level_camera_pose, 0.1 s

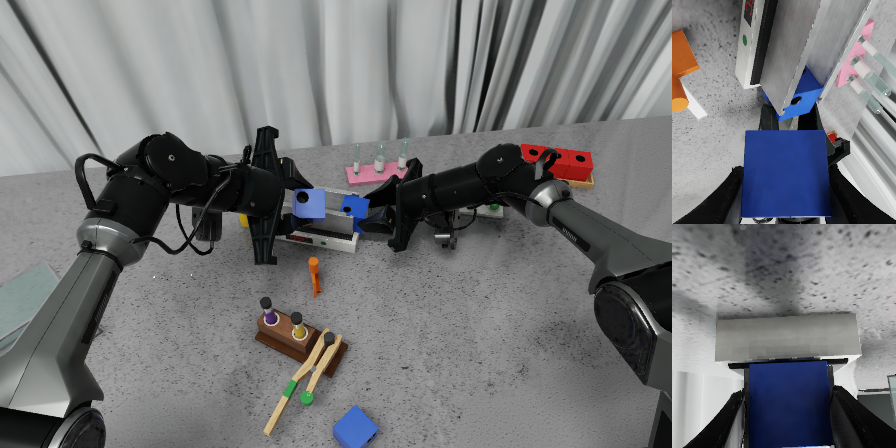R 53 600 475, -75 63 19, -24 0 -97, 40. L -47 502 414, 55 74 40, -2 -46 89, 40. Camera 657, 0 80 60, 100 0 0
R513650369425563519476500403040 L488626353555574540498454589040

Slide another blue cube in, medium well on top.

R513650369425564518476500403000 L488626353555573540498454589000
